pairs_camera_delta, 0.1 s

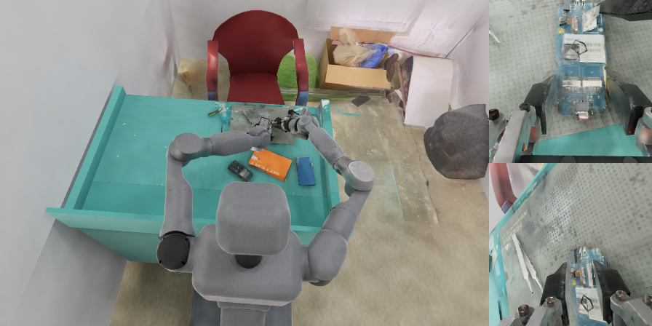R 144 -211 1507, -48 -15 86, 70 52 48, 25. L 112 -146 1486, 16 -14 98, 96 25 -13, 47. Camera 1212, 2 -51 -86

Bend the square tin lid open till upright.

R: position x=-6 y=-4 z=-3 rotation rx=+0.1 ry=-0.2 rz=+0.0 grip=-1 | L: position x=+0 y=+0 z=+0 grip=-15
